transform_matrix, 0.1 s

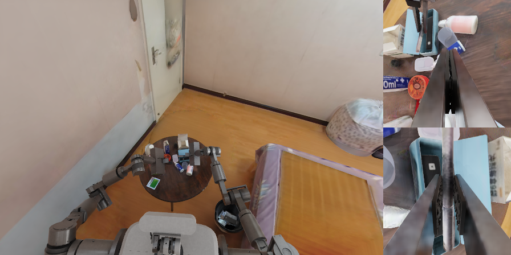R 735 -18 641, 42 42 -81, 87 9 49, 10. L 590 92 747, 41 -52 -75, -91 -18 -37, 0. Camera -114 -56 1858, 69 1 -72, 5 -100 3
right matrix: -0.280 0.866 0.415 0.735 0.905 0.092 0.416 -0.018 0.322 0.492 -0.809 0.641; gripper: 0.010
left matrix: -0.058 -0.910 0.411 0.590 -0.832 -0.184 -0.523 0.092 0.551 -0.372 -0.746 0.747; gripper: 0.000

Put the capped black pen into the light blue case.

right matrix: -0.278 0.866 0.416 0.736 0.905 0.091 0.416 -0.019 0.323 0.492 -0.809 0.639; gripper: 0.007
left matrix: -0.058 -0.910 0.410 0.590 -0.832 -0.183 -0.524 0.092 0.552 -0.372 -0.747 0.747
